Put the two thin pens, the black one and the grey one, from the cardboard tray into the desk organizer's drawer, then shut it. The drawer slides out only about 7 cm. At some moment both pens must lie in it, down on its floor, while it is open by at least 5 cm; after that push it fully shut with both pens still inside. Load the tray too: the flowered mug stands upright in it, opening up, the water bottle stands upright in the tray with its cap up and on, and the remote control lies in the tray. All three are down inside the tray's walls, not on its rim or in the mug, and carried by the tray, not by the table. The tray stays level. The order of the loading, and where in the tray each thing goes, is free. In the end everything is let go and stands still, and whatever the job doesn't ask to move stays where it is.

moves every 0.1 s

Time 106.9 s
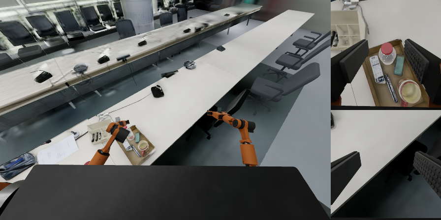C552 R602690392499565576600503499073e607649253 L420688358479581554593500537053e413652247 E500552

hold
hold
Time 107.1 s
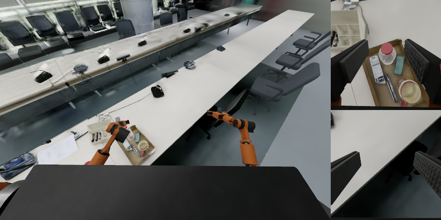C552 R602690392499565576600503499073e607649253 L420688358479581554593500537053e413652247 E500552

done
